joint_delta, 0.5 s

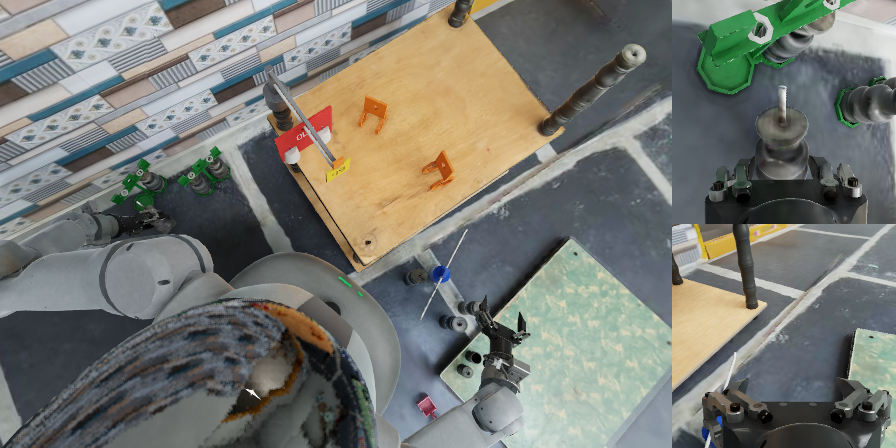R joints -83 80 54 107 -2 -27 -39, 427 -328 240, 79 23 -57, 26 -97 -2, 97. L joints 125 -48 -45 -59 -105 25 27, -56 626 65, 42 -3 -91, 86 -31 41, 58. Camera 128 8 1257, 16 14 -98, 67 -75 0

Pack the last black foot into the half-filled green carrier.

L468515531553484503526460
